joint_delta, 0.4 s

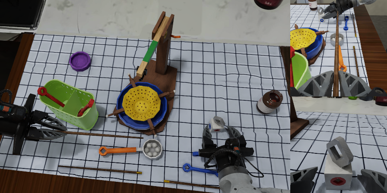R joints -50 -19 -18 -124 56 -27 -59, 349 -215 34, 90 9 -42, 10 -100 0, 59. L joints 68 6 -39 -108 -51 -16 -60, 274 217 153, 0 -83 -56, -100 0 0, 5. Camera 88 -12 806, 42 3 -91, 8 -100 0

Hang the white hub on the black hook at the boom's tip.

R506489505514511502508501 L500500500500500500500495
